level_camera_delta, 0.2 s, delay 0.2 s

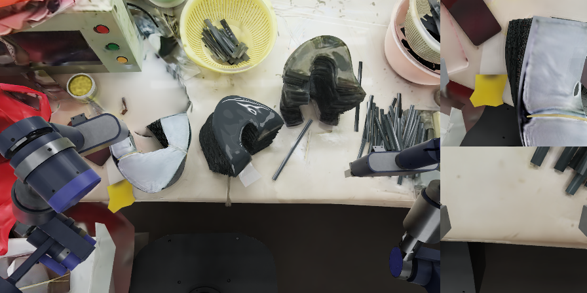R 423 757 119, 1 100 -1, 100 -1 4, 90. L -262 601 162, -13 96 24, 91 2 41, 89. Camera 845, 1 97 25, 100 -2 0

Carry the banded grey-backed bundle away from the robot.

R500500500500500500499 L510501502498500502501
